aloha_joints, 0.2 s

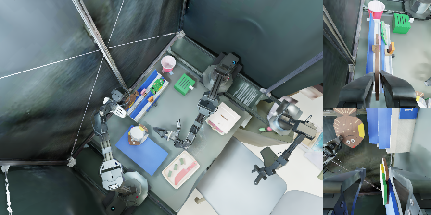R joints 11 52 -19 -87 92 -143, 113 86 114, 99 14 -4, -5 4 -100, 38. L joints 55 13 -8 -39 67 60, 330 83 246, -7 -67 -74, -99 -2 11, 7. Camera -40 195 1511, 14 -17 -97, -78 -62 -1
[0.960, 0.221, -0.147, -0.682, 1.164, 1.055, 0.11, 0.184, 0.913, -0.332, -1.512, 1.598, -2.491, 0.62]

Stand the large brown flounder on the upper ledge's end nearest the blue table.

[0.960, 0.221, -0.147, -0.682, 1.164, 1.055, 0.00, 0.193, 0.986, -0.438, -1.546, 1.640, -2.561, 0.64]
